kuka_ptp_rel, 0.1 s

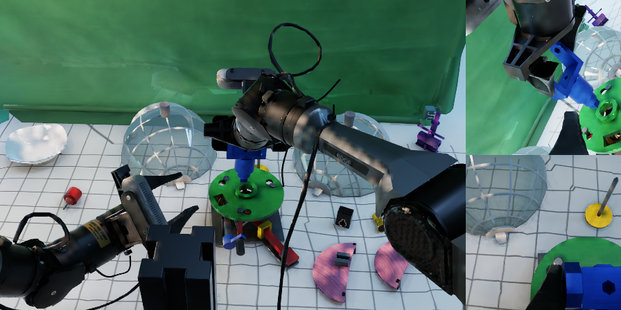R joints 41 110 -97 -27 47 48, 439 -18 190, 64 11 -76, 10 -99 -5, 66. L joints -33 79 -21 11 -49 40, 296 70 198, 75 -65 -10, -50 -47 -73, 45. Camera -228 -36 718, 76 5 -64, 6 -100 0

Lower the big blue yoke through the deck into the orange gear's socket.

R: PTP_REL {A1 -0.10, A2 0.02, A3 0.14, A4 0.27, A5 -0.23, A6 -0.31}
R: GRIP(24.7)
L: GRIP(45.6)
